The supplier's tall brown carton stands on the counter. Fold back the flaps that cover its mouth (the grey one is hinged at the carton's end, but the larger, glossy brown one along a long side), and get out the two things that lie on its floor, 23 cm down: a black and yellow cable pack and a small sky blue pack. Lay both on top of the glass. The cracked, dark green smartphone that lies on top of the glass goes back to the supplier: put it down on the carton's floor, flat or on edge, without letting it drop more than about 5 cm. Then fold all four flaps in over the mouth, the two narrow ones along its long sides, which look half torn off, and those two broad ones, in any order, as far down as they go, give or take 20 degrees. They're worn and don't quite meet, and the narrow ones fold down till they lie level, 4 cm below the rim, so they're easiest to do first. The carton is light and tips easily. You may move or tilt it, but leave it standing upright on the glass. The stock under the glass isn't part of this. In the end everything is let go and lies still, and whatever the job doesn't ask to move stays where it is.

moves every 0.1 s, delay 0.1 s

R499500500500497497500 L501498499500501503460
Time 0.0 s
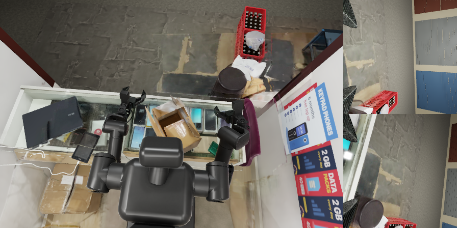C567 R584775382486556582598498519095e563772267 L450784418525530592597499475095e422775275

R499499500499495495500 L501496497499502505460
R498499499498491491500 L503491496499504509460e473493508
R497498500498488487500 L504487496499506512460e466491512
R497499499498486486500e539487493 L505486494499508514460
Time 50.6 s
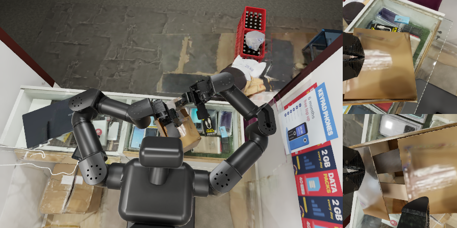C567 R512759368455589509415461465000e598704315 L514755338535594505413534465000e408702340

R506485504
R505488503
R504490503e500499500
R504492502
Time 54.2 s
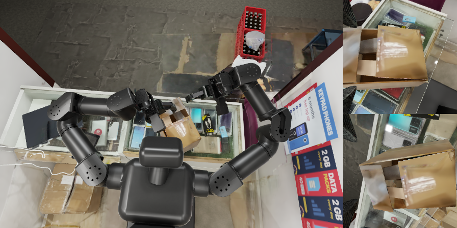C567 R530738366455589509415461465095e604694308 L498740343535594506413534465095e392697332

done
